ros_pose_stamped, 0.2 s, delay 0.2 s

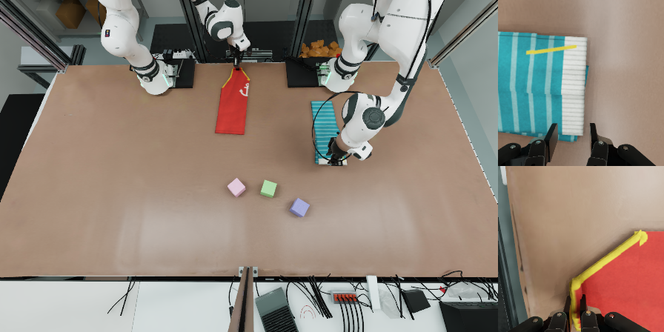R -139 -58 20, 0 0 -100, 100 -7 0, 12. L 485 401 73, -1 0 -100, 100 2 -1, 40. Camera 824 29 937, -33 -2 -94, 0 100 -2
right_pose: {position: {x: -0.1390, y: -0.0579, z: 0.0203}, orientation: {x: 0.731, y: 0.683, z: 0.002, w: 0.001}}
right_gripper: {position: 0.0123}
left_pose: {position: {x: 0.4846, y: 0.4009, z: 0.0727}, orientation: {x: -0.699, y: -0.716, z: 0.002, w: 0.001}}
left_gripper: {position: 0.0397}

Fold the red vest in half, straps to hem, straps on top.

right_pose: {position: {x: -0.1317, y: -0.0593, z: 0.0569}, orientation: {x: 0.730, y: 0.683, z: 0.001, w: -0.001}}
right_gripper: {position: 0.0001}
left_pose: {position: {x: 0.4847, y: 0.4008, z: 0.0733}, orientation: {x: -0.698, y: -0.716, z: 0.003, w: 0.001}}
left_gripper: {position: 0.0402}
